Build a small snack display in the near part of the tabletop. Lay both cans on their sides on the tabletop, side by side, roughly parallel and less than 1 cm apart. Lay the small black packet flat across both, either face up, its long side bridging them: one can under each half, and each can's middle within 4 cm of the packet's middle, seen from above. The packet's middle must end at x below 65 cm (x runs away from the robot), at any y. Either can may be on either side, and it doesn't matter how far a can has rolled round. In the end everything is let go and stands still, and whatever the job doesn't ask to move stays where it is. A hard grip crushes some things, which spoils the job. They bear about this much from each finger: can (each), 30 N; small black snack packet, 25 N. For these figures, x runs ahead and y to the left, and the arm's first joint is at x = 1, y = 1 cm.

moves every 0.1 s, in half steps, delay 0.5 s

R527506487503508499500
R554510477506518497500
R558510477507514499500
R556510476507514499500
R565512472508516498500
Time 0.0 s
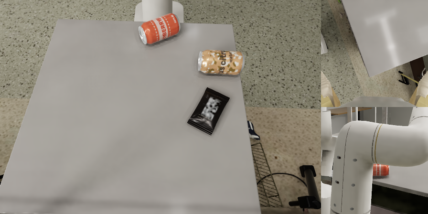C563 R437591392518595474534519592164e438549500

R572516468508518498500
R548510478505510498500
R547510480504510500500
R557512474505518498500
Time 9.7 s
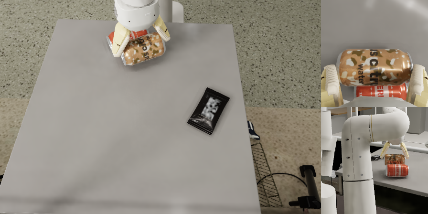C563 R489614349501600499592500540124e476553441

R497510501
R497510501500498500500
R497506501
hold
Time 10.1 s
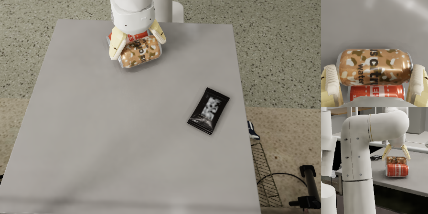C563 R487617349500600499591500542124e476552442

hold
hold
hold
R497504505
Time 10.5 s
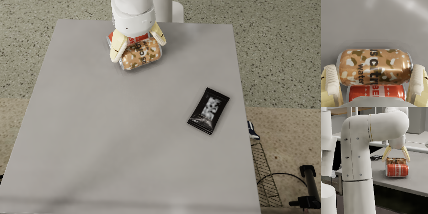C563 R487619349501600499590500543124e476552442

R495510509500498500500
R494510511500496500500
R497508510
R499504506
R500502504
R501502503
hold
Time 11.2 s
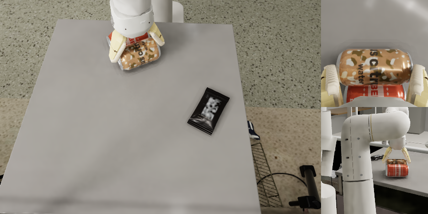C563 R486621350500600499590500544124e474552443

R504502500500498500524e512498499
R504500500500498500524e512498499
R506500501501500498516
hold
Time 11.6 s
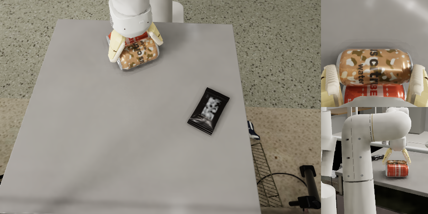C563 R485622351500600499589500545124e473551444

hold
hold
hold
R512478491500494500500
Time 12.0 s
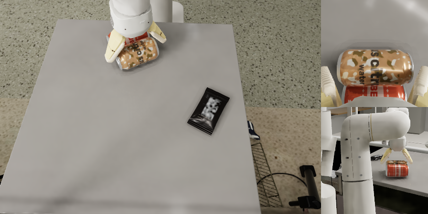C563 R486622352501600499589500545146e474551444

R523456483499490502500
R531464476497476501500
R531484476497464501500
R529494475499462502494
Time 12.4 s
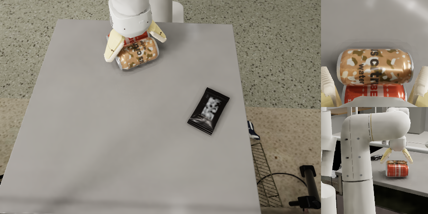C563 R485622352501600499589500545147e474551444

R528496474498464504494
R528500474498464504490
R528502477498462504493
R527504476498462504492e531508485
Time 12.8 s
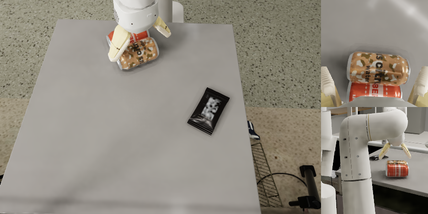C563 R490615348501600498583501556147e478552442

R528504474498462504495e534508484
R535504473498462504492
R535504473498462504494
R530506473498462504492
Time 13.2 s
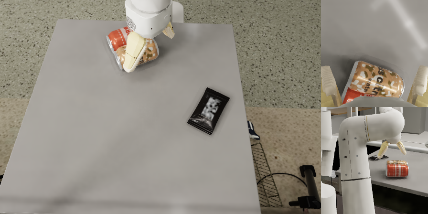C563 R497615343500600496563503577138e482554437

R528506474498464504495
R527504476498464504492
R528504474498462504494
R526504473498462504492e532514483
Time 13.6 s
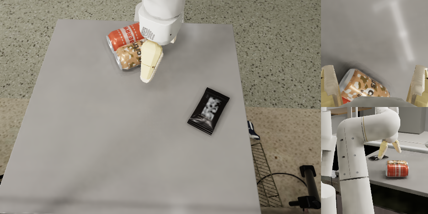C563 R503615339499600495539505592129e487556434

R528506474497462505495e536514483
R532504474499462506492
R534504475499462506494
R530506473500464504500
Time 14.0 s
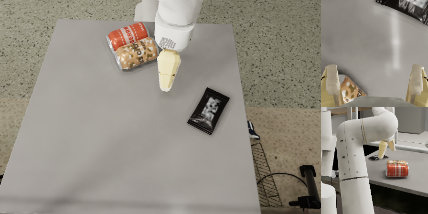C563 R509616334498600493511507599120e491559430

R528506474500464504500
R528508474499464506500
R528506474499462506500e531522480
R528506474499462506500e534526480
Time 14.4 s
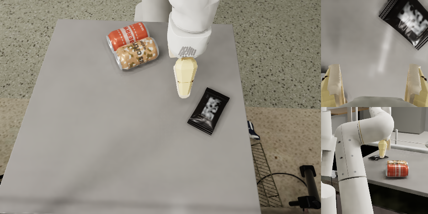C563 R515616329497600491482508598111e497562426

R530506473499464506500
R534508475501462507500
R528508474501462507500
R513508484500480504500
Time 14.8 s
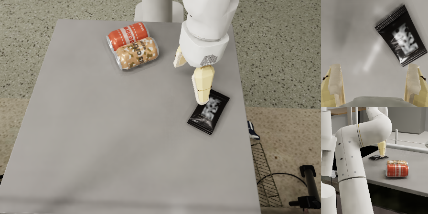C563 R521617324496599490455508589109e501566421

R510510485500484504500e522518489
R513506484500478504500e525522488
R520508484500478504500
R512506491501488503500
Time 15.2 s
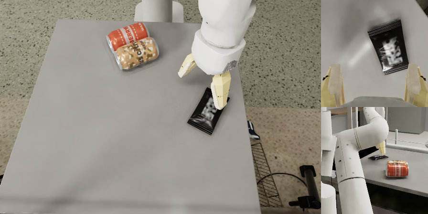C563 R528617319495599488432505573109e506572417

R504508493501492503500
R502510492499492502500e512504499
R504508493499492502500e515504501
R505506496501492503500
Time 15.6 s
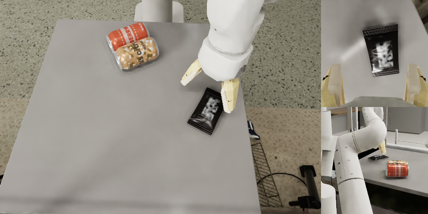C563 R531618316494599487421503561109e510576414

R509508496501492503500
R506508494499494502500
R503506495499494502500
R503504499
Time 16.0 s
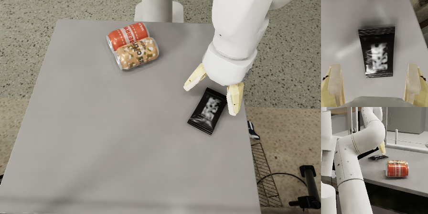C563 R532620314494599486417502555109e511579412

hold
hold
hold
hold
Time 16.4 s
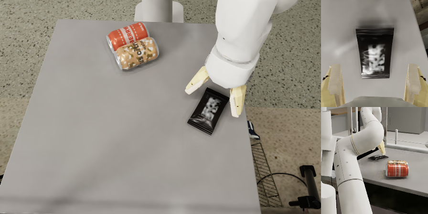C563 R534621313493599486414501551109e513580411

R500518500503500499495
R500538500504500500495
R497538501503500499490
R499524502502500501490
R501508503500500500490
R502508501500500500495
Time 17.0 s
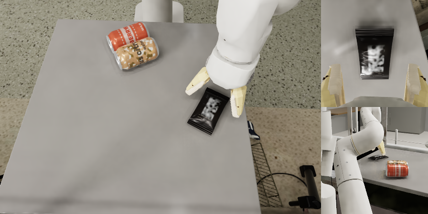C563 R534622313493599486413501550108e513580412

R502502501500500500490e512498504
R500500500500500500490e512500504
R500502500500500500490
R500502500500500500490
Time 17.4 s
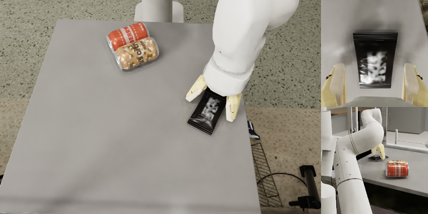C563 R534628313493599488413500550096e514579412

R500500500500500500490
R500498500500500500490
R500498500500500500490
R500500500500500500490
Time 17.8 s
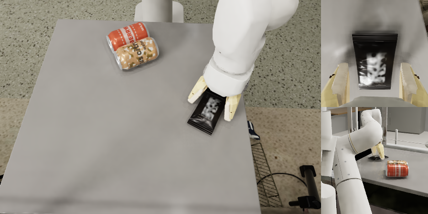C563 R534629313493599488413500550084e515579413

R498502499500500500490
R498500499500500500490
R497500501500500500490
R499500502500500500490
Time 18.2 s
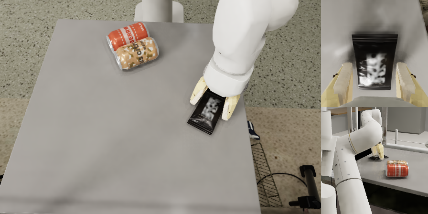C563 R534629313493599488413500550070e515579413

R500500500500500500495
R500500500500500500495
R492470507500498500495
R483440514500498500505
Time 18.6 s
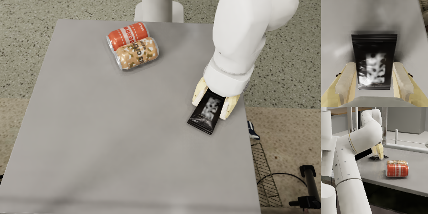C563 R534629313493599488413500549060e515579413

R462428529500484500500
R441438546501470498500
R443450556500468496500
R451460553500472496500
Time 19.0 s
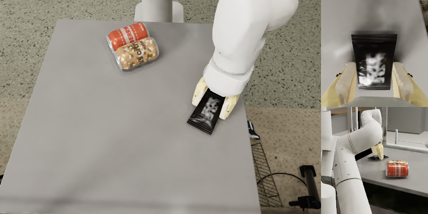C563 R534628313493599488413500549059e514578414

R461472547499476497500e452444556
R459476546499476497500
R456476549501474498500
R457476545499476497500
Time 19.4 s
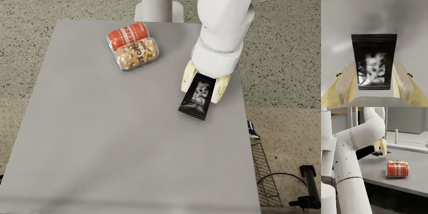C563 R525618320494599488407498536059e508570420

R456476544499476497500
R454476548499474497500
R456478544499476497500
R456478544499476497500
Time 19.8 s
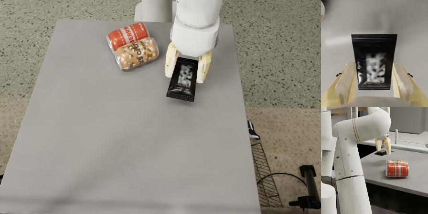C563 R515614329496599488402498518059e497558431

R452480547499474497500
R451480544499478497500
R448480545499478497500
R448480547499474497500
